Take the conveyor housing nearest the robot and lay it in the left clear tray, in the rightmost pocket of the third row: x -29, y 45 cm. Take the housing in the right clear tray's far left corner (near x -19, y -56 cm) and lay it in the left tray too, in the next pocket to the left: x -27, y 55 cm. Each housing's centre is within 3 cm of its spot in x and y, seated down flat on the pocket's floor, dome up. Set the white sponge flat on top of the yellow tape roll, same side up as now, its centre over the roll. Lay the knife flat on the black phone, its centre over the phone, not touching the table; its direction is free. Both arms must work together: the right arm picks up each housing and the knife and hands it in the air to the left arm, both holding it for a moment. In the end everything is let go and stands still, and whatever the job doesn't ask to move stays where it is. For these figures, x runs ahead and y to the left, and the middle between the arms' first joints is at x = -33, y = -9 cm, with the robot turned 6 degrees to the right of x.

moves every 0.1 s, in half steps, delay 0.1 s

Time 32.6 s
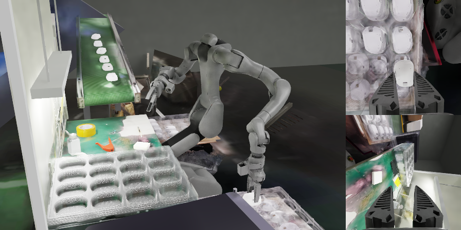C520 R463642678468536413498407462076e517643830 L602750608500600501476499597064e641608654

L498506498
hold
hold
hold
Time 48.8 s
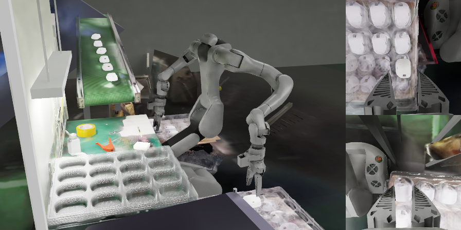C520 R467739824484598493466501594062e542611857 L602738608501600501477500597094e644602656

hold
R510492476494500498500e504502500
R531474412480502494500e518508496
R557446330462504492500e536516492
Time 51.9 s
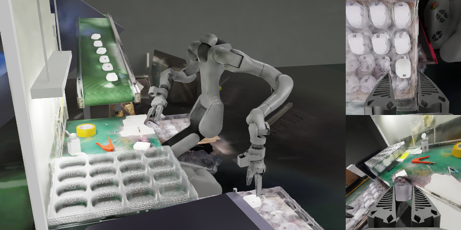C520 R464675700472553420421535550061e534643834 L602738608501600501477500597094e644602656

R427424421498488548500e416508471
R443428434498490542500e426502475
R454436446498492536500e440498482
R468452460498494528500e456496488
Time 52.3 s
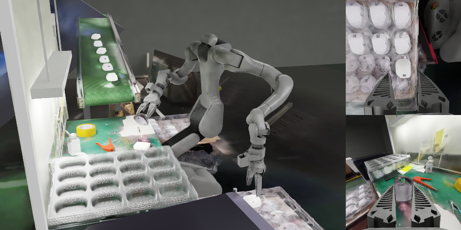C520 R451661684463541417410507543061e519644828 L602738608501600501477500597094e644602656

R480468476498496516500e472496494
R490484490498498506500e486498498
R496496496
hold
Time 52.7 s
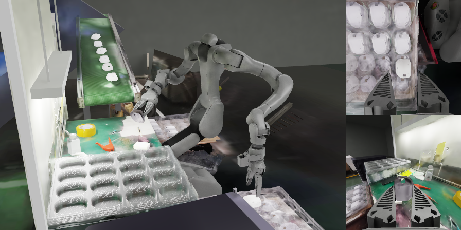C520 R449657681462538416409501541061e515644827 L602738608501600501477500597094e644602656

hold
hold
hold
hold
hold
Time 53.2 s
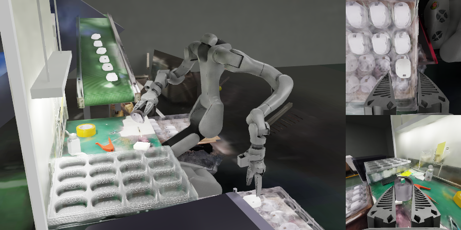C520 R449657681462538416409501541061e515644827 L602738608501600501477500597094e645602656

L486498502498504504500e504500510
L452490506492518510500e510500524
L404476513484536520500e516500542
L358454529478550530500e522498558
L326426543474558534500e521496570
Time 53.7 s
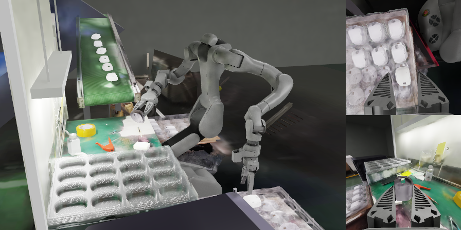C520 R449657681462538415409501541061e515644827 L588734609490599493494506600094e646602662

L310398557472560536500e519494574
L314380565472556538500e515492574
L338374565472548534500e513490570
L378388555476536526500e508490556
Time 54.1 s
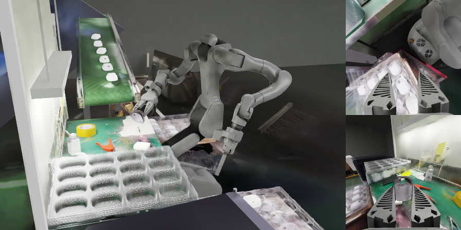C520 R449657681462538415409501541061e515644827 L551713619462591483529530591094e650601675

L426426535486522516500e504494534
L468468516494510506500e502498514
L492492506
L496498504
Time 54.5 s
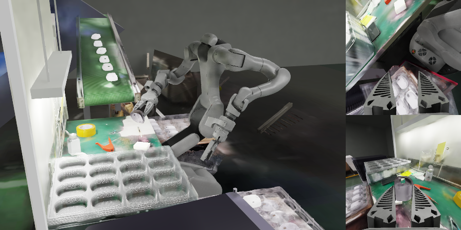C520 R449657681462538415409501541061e515644827 L538701624451585481538541583094e651600682

hold
hold
L486500506498502502500e498506504
L454498518494508510500e492524510
L406488535490514520500e484546518
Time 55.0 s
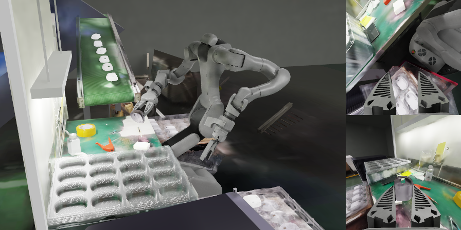C520 R449657681462538415409501541061e515644827 L534701627449584480539543581094e650604683

L364476559486520530500e474566526
L327454581482526538500e464578532
L307426605480530544500e454586536
L297394624480532550500e446588538
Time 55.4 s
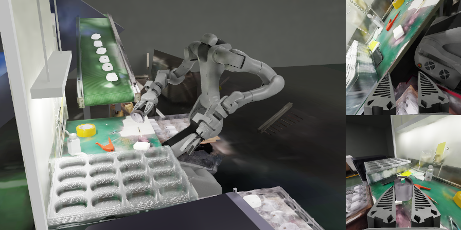C520 R449657681462538415409501541061e515644827 L507694641430569482540559570094e645614688

L305368639482532552500e440582538
L327354643482530550500e438574536
L363356631484526544500e444558530
L403378605488520536500e456542524
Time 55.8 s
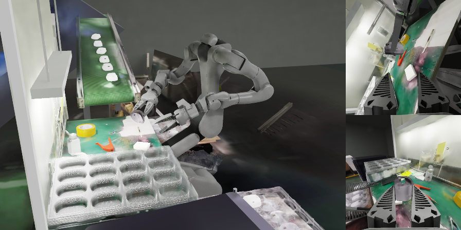C520 R449657681462538415409501541061e515644827 L471668670409540493530579553094e634629695

L444420566492512524500e472526514
L476468528498504510500e486512506
L492492508
hold
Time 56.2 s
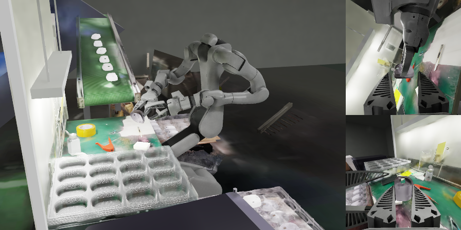C520 R449657681462538415409501541061e515644827 L460655681404527498523585548094e629634698

hold
hold
L496502500
L494504498
L488504498
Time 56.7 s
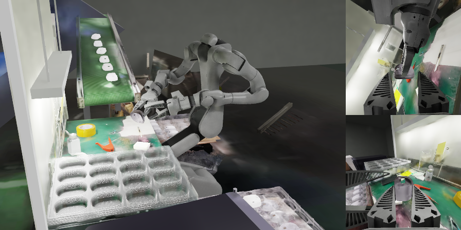C520 R449657681462538415409501541061e515644827 L460655681404526498522585547094e628635697

L482506498
L486504500e488516484
L488504500e490514482
L486504500
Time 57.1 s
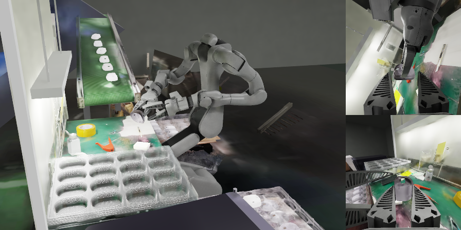C520 R449657681462538415409501541061e515644827 L457656681404527498522585548094e626637696

L484502500
L490502502
L490504500
L490506500
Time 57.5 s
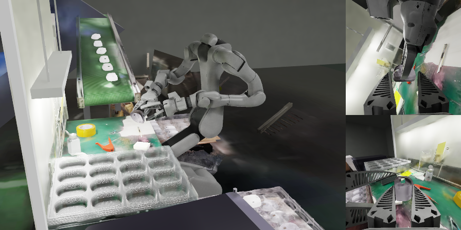C520 R449657681462538415409501541061e515644827 L455656681404526498522585548094e624639695

L490504500
L490504500
L490504500
L490504500e490510486
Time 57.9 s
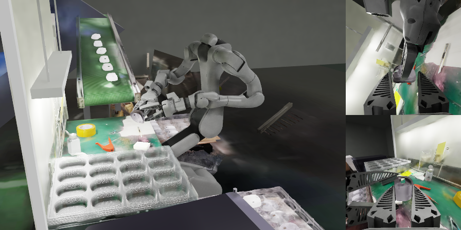C520 R449657681462538415409501541061e515644827 L453657681404526498522585547094e622641695

L490504500e490510486
L490502500
L490502500
L492502500
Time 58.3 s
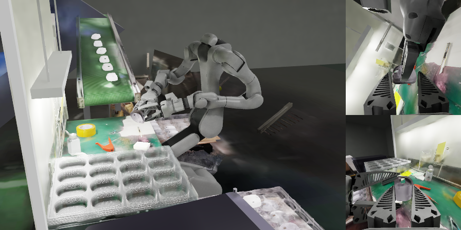C520 R449657681462538415409501541061e515644827 L451658681404526498522585547094e620642693

L492504502
L492504502
L494502500
hold
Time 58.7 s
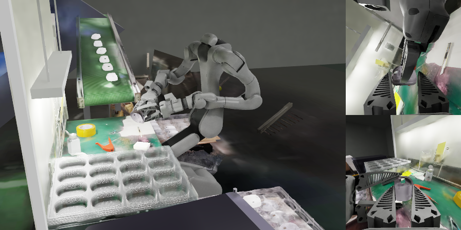C520 R449657681462538415409501541061e515644827 L450658681404526498522585548094e619643693

hold
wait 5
L500500500498500500495
L500500500498500500495
L500500500500500500493
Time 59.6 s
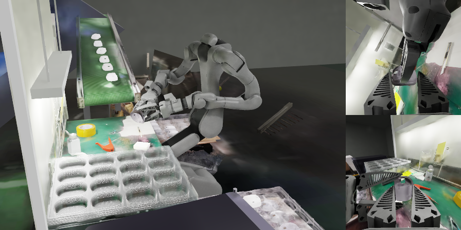C520 R449657681462538415409501541061e515644827 L449658681404527498523585547090e618644693

L500500500500500500493
L500500500500500500493
L502500500500500500493
L502500500500500500495
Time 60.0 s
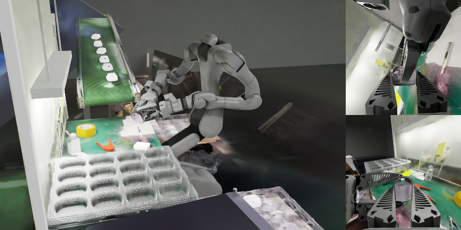C520 R449657681462538415409501541061e515644827 L449658681404527498522585547084e618644693

L500500500500500500495
L500500500500500500507
hold
hold
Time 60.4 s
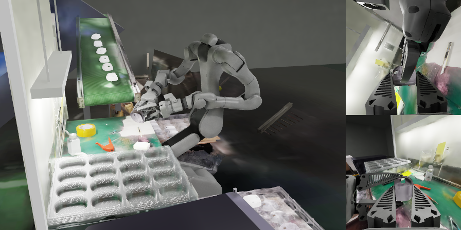C520 R449657681462538415409501541061e515644827 L449658681404527498522585547084e618644693

hold
R500498500500500500516
R500498500500500500516
R500500500500500500511
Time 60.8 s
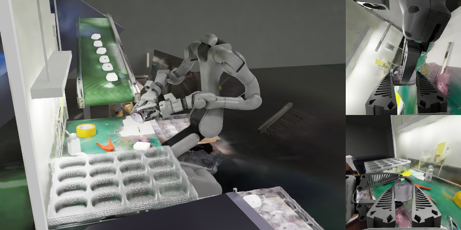C520 R449657681462538415409501541074e515644827 L449658681404527498522585547084e618644693

hold
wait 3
R502498504
R504496508
R506494514
